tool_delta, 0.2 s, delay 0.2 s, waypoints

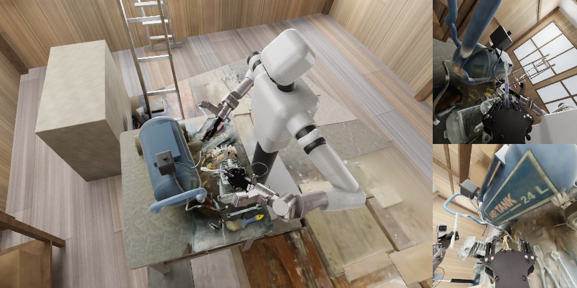R -52 1051 722, -50 19 -84, -41 81 43, 60. L 45 904 457, -76 19 62, 25 -79 55, 11. Camera 1221, 0 84 55, 100 0 0

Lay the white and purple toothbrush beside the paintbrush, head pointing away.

R444586474456473443502 L446377404550495508489
